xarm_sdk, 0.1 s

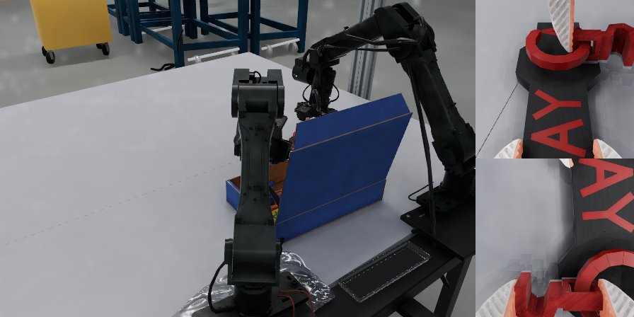R 404 -210 37, -8 26 -96, 97 23 -2, 44. L 409 -120 17, 28 -86 -42, -95 -31 -1, 39. Camera -404 589 625, 71 -48 -51, -56 -83 0
right.set_servo_cartesian([403.6, -209.7, 36.8, -179.0, -15.9, 103.2])
right.set_gripper_position(416)
left.set_servo_cartesian([409.5, -119.9, 17.5, -178.7, -65.4, -73.3])
left.set_gripper_position(370)

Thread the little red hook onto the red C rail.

right.set_servo_cartesian([404.3, -217.1, 35.9, -178.9, -14.7, 102.5])
right.set_gripper_position(366)
left.set_servo_cartesian([408.1, -120.4, 17.0, -178.7, -65.4, -73.3])
left.set_gripper_position(272)
